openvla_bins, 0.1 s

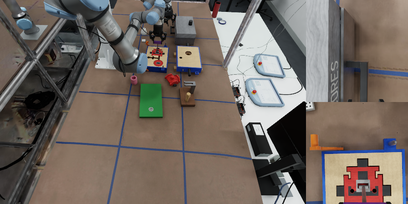R 39 -500 1376, -1 58 81, 99 11 -6, 65. L 172 -766 1613, 23 57 79, -97 10 21, 42. Camera 986, 1 -58 -82

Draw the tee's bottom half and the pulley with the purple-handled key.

128 129 128 128 128 128 70 128 128 128 128 128 128 121
